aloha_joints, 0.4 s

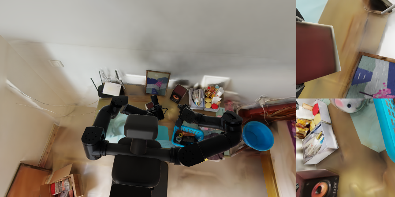R joints -98 -65 137 -124 54 17 64, 430 -329 217, 50 -31 -81, 43 90 -8, 106. L joints -66 2 -113 -85 130 -36 82, 436 -57 141, 50 23 -83, 42 -91 0, 94. Camera -147 -42 1446, 46 3 -89, 10 -99 2
[-1.152, 0.040, -1.977, -1.477, 2.269, -0.626, 1.432, 0.88, -1.717, -1.140, 2.395, -2.167, 0.950, 0.300, 1.119, 1.00]

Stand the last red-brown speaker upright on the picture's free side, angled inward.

[-1.154, 0.041, -1.974, -1.477, 2.265, -0.630, 1.433, 0.67, -1.717, -1.140, 2.395, -2.167, 0.950, 0.300, 1.119, 1.00]
